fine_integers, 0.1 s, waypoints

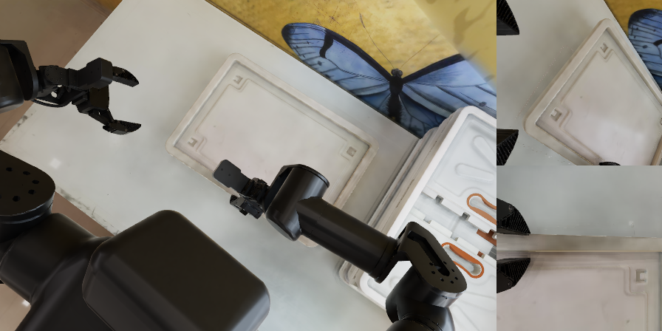R 243 62 100, 0 36 -93, 100 -1 0, 27. L 278 381 202, 39 -48 -79, -77 -64 1, 104. Camera 147 -29 1157, 16 10 -98, 55 -83 0
24273,6153,9987,-20289,-20126,-3780,2699,27832,38105,20177,24725,-11631,8437,10356

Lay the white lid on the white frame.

24233,6750,15349,-20294,-20133,-3880,0,27833,38150,20193,24675,-11784,8472,10302
